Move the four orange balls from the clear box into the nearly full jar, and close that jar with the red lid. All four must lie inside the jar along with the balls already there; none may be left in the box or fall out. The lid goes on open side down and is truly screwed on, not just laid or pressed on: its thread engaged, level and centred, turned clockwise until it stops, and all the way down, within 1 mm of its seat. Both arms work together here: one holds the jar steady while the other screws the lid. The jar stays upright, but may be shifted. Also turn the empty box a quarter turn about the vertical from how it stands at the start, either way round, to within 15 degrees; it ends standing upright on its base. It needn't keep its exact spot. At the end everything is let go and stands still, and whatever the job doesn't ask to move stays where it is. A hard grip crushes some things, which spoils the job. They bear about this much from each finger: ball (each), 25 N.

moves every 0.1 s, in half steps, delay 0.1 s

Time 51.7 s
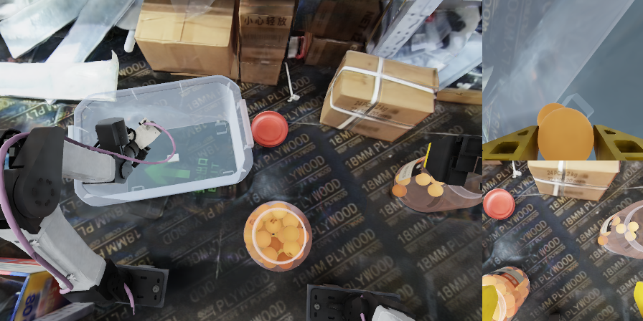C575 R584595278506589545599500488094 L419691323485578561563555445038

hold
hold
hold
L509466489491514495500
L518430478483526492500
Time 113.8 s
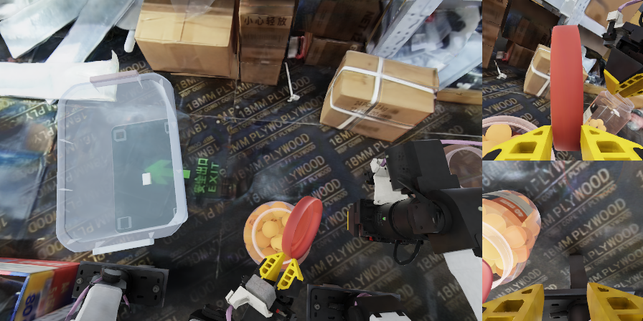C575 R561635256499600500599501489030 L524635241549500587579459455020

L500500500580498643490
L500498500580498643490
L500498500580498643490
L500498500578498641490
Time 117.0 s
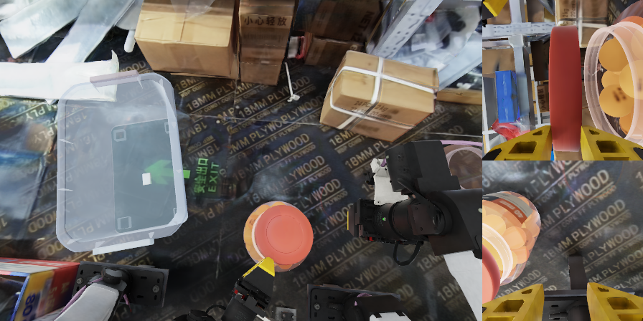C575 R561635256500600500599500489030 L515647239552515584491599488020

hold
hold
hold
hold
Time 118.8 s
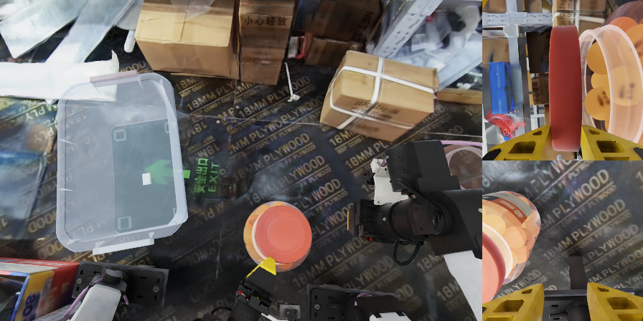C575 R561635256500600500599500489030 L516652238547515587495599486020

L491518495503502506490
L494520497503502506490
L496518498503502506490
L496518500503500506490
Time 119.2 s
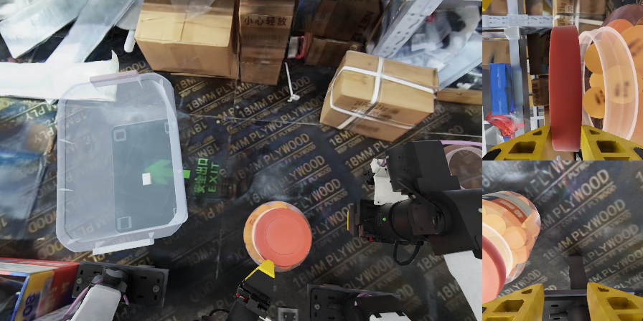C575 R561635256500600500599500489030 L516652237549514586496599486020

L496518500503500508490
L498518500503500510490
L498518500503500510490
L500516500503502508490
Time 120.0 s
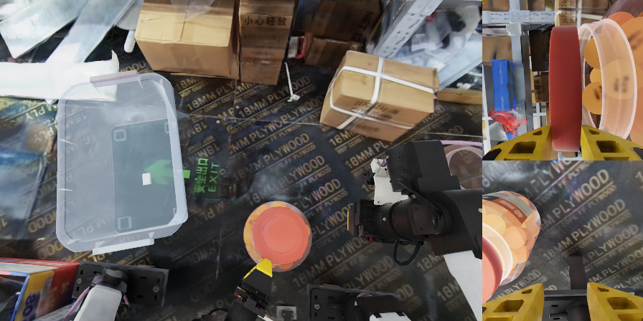C575 R561635256500600500599500489030 L515653238547512588496599488020

L504508496499504506490
L502508496499504506490
L504508496498504504490
L502508498
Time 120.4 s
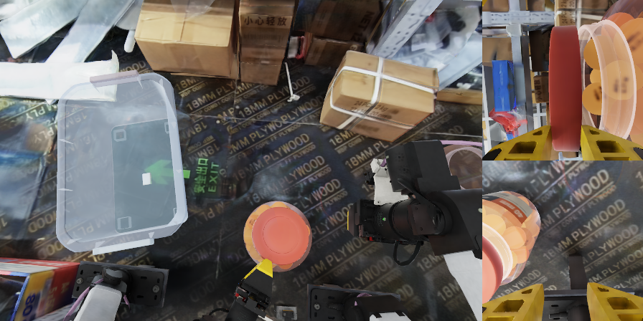C575 R561635256500600500599500489030 L515653237547512588496599488020

L502508498
L502508498
L500508498
hold
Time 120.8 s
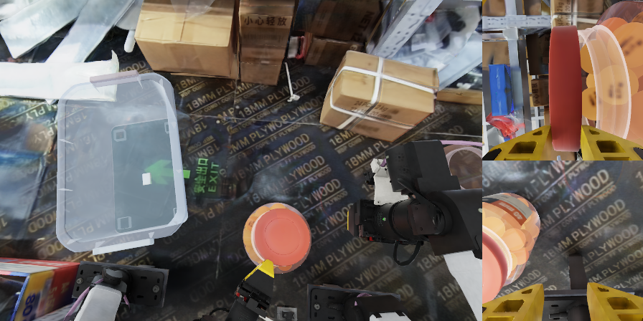C575 R561635256500600500599500489030 L516654237548514586493599487020

L496498502
L496498502
L496498502
L496496502
L496496502
L498496502
L498498502
L498498502
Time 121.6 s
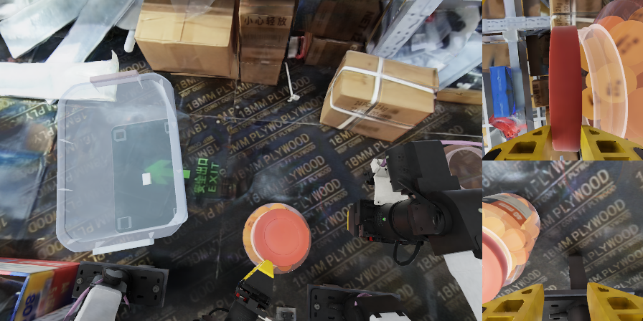C575 R561635256500600500599500489030 L515654237548514586492599488020

L498498502
hold
hold
R472506505500486500540 L500498502500500500514
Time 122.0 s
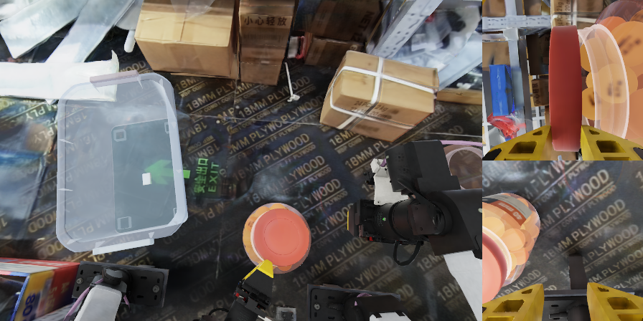C575 R561635256500600500599500489030 L515654237548514586493599488020

R443512510498474500540 L500496502500500500507
R439514510498474500540 L500496502500500500505
R433518517498472500525 L502488502
R428518521500472500515 L502484502504496498500
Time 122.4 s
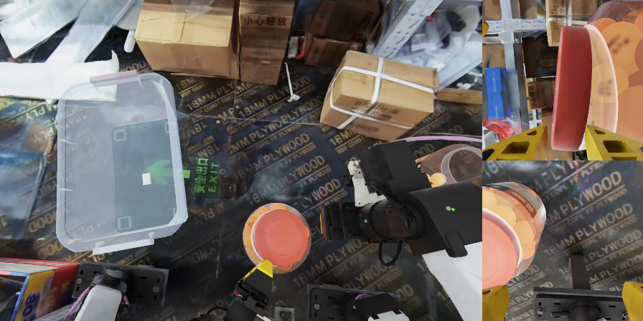C575 R554637256500600498600500502084 L515656237550517585492599485027

R434514521502474500500 L500484504504494498500
R430512527504474502500 L500484500504496498500
R423508532504472504500 L500482496504498498500
R431504531506476503500 L501482494
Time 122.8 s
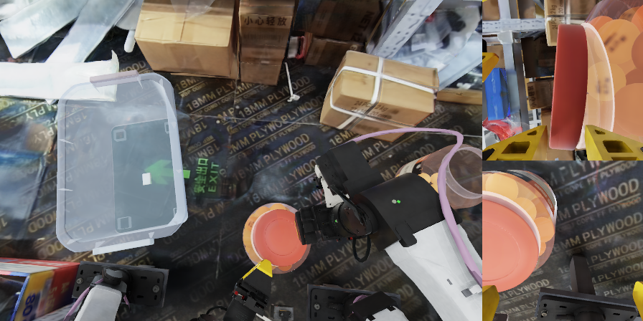C575 R544640256502600495598499519093 L515657237550517585490599486027

R423506532504472504500 L499480492503500494500
R419506530504470504500 L499480490503500494500
R426504527504472504500 L497480492503500494500
R422508528504470504500 L495482490504502496500
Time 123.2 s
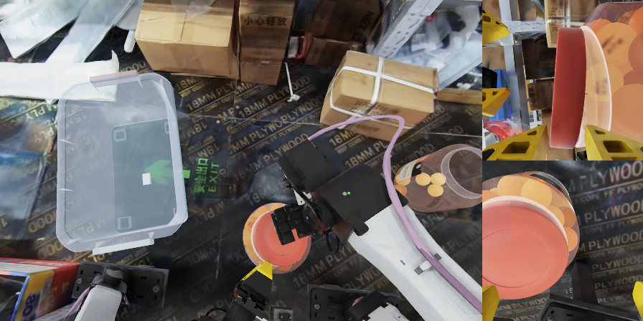C575 R533642258504600494594499534093 L515656235551517584490599486027

R422508526502468504500 L493482491
R424506525503468506500 L493482491504502496500
R430510521503470506500 L490480485501502494500
R439510516503474506500 L488480481501502494500
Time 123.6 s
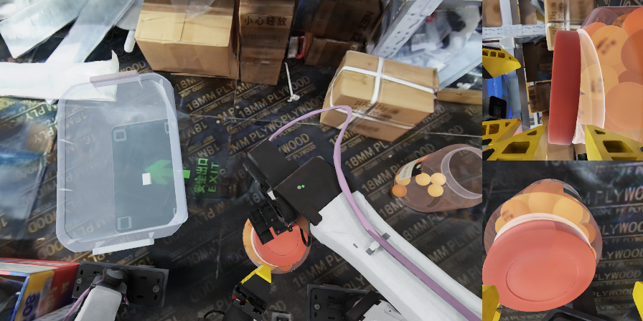C575 R523645260505600494588499547093 L514657234553517583490599487027

R441510516502474504500 L488478479501502494500
R449508515502478504500 L489480485
R459508512502482504500 L487482487502498496500
R469508509503486506500 L489482487501496494500
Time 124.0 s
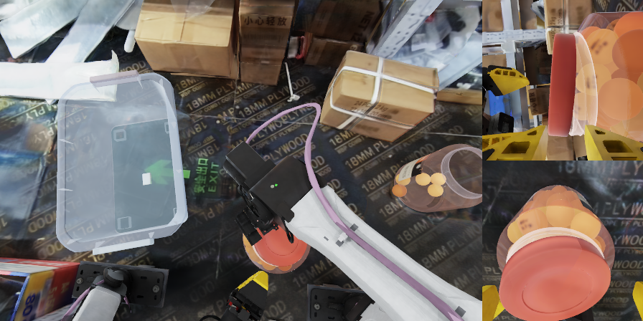C575 R517647261506600494583499556093 L512657231555517581489598487027

R471508509503488506500 L490480483501496494500
R473510507502488504500 L492478483501496492500
R472512505500488504500 L490478485503496494500
R472514505500488502500 L489478487503496494500
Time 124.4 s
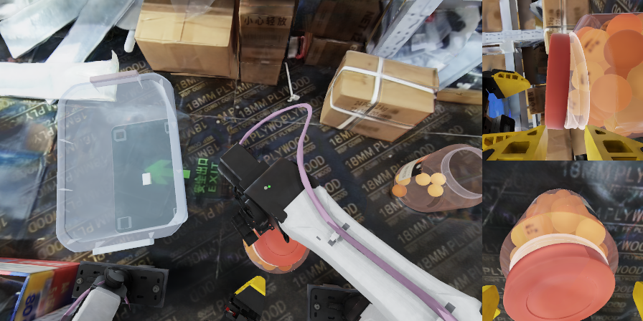C575 R515648261505600494580499560093 L511657228555518581489598486027

R476512504500490504500 L491478491503496494500
R478508506502492504500 L493480495505496493500
R482504506502492504500 L494480501506496495500
R484504506502494502500 L498480500506496495500
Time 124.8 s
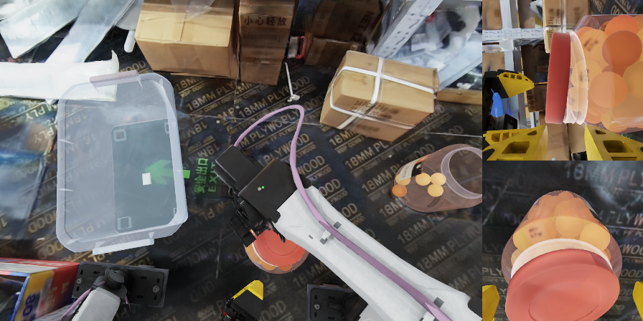C575 R514649261505600494579499562093 L510657226555518582490598484027

R486504503500494502500 L500482500506498495500
R486504503500494502500 L504482498506498495500
R488502505 L502484498506500497500
R490500505 L502488498
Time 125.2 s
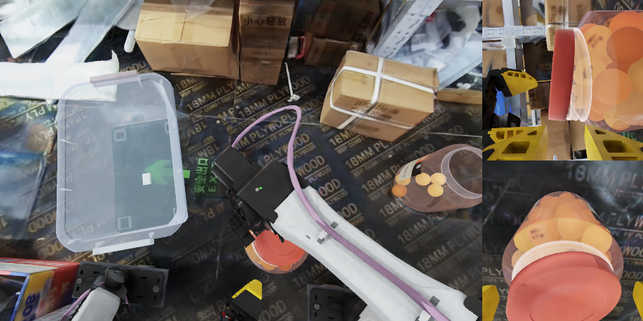C575 R513650261505600494578499563093 L510656226554517582491599485027

R492496505 L502492500
R494496503 L502494500
L502496500
hold
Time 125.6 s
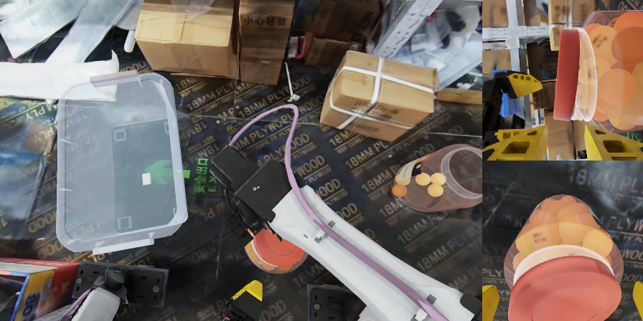C575 R512649262505600495577500564093 L510655226554515583491599487027

hold
hold
hold
L498502502
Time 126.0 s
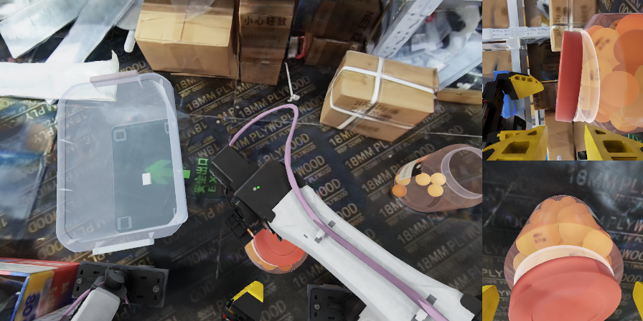C575 R512649262504600495577500564093 L510654226554515583492599487027

L496502502
L496504502
R522500480502500504500 L496508500493494489540
R546500461507500507500 L498512496486488477540
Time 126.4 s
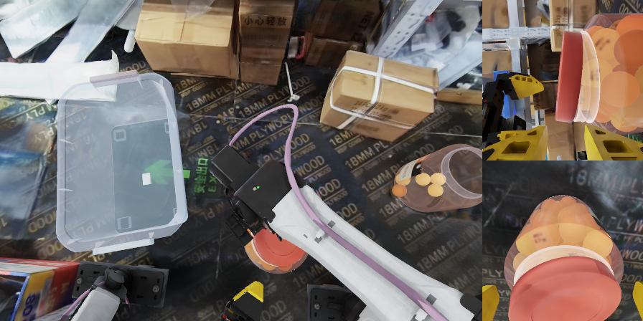C575 R512649262504600495577500564093 L510654226554515583493599487036

R550500459507500507500 L499512494486490477540
R545496466509502509500 L497518494483488473529
R536504476511502509500 L490522497481486472520
R528522479507502505500 L493524495477482466506
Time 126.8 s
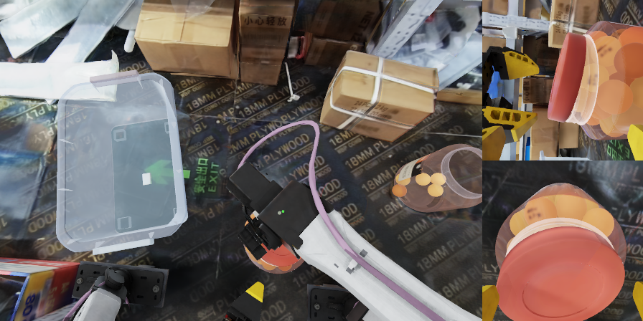C575 R518650255502600498576500565093 L511655225552515584507597478091

R517526488504502504500 L493524495474482462500
R502524502504502504500 L488524499474480462500
R498522504504502504500 L484526502472480464500
R500524500 L486528501472480464500
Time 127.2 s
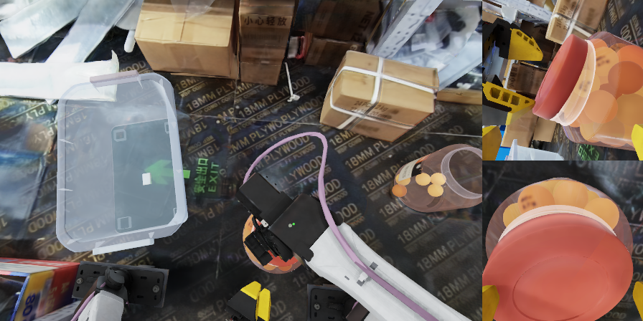C575 R520653253500600499576500565093 L512657224548515586530590468094

R500528496 L486528501470478465500
R501526494 L488530501470478465500
R501522494 L490532501471478467500
R504494496 L490532505473478466500
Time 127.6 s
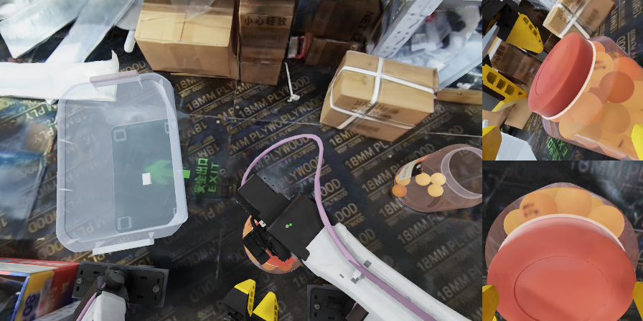C575 R519655254499600500576501565093 L512659223544518588552575459094

R506468497 L491532507473478468500
R487464515498504496500 L493532509473478468500
R469466533495504494500 L493532509473478468500
R462492540491504491500 L497534512471476467500
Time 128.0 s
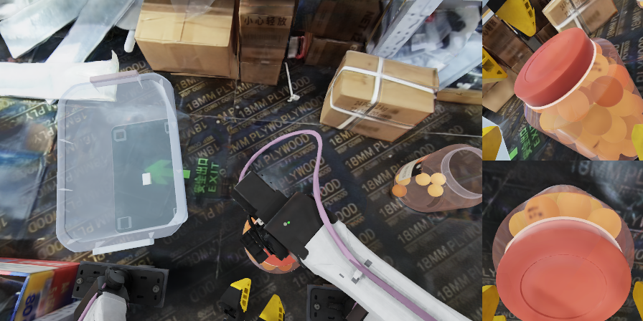C575 R517651256499600500576501565093 L513661223542521588569556454094

R469518533487504487500 L499536512471476467500
R487520515489504489500 L497532510478480478500
R500510502493504493500 L499532510478482476500
R508498495 L501534510475480474500
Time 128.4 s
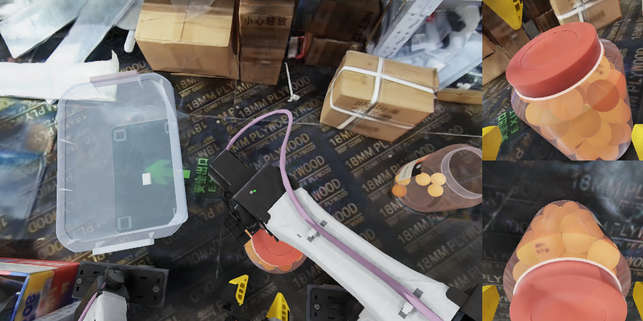C575 R511653262503600496576500565093 L513662224538525589581537454094

R508494495 L501536514473478468500
R508496495 L502536516471478467500
R508496495 L504534516470478465500
R508496495 L502534516470478465500
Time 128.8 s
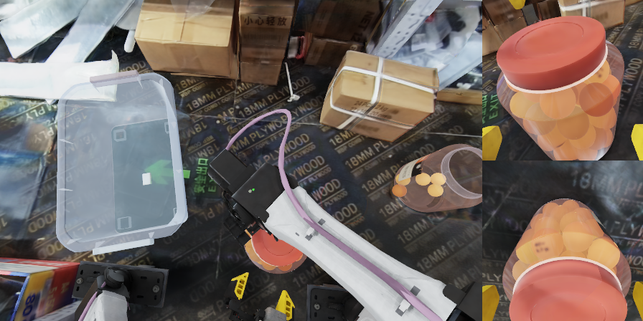C575 R511653262504600495576500565093 L515665225536529588590515458094

R506496497 L500526520478484476500
R504496498 L498520520485488487500
R504496500 L498514520490492497500
L502508518492496501500
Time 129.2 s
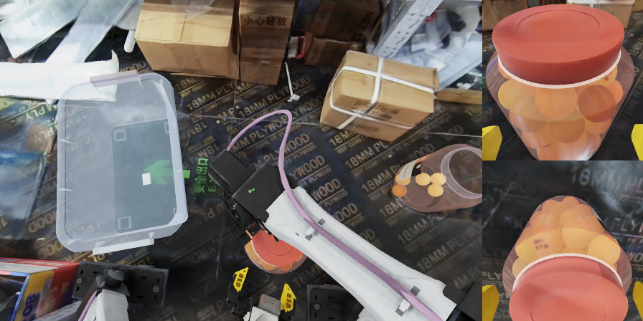C575 R511653261505600494577500564093 L516668228534532588593499464094

L502506520494498505500
L502506520497498506500
L502506516499500508500
L499508510499500508500
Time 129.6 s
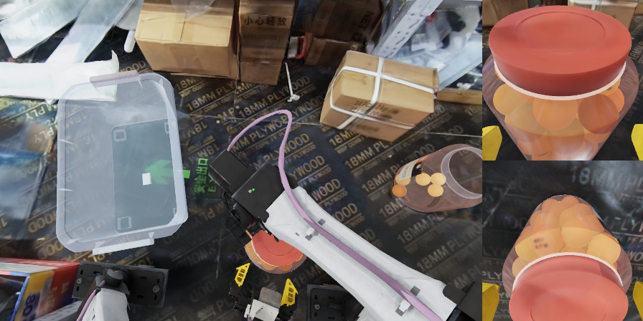C575 R512653261505600494577500564093 L517668230534533588594496465094

L495506507499500508500
L494504505499500508500
L492504505499498508500
L492504505499498508500
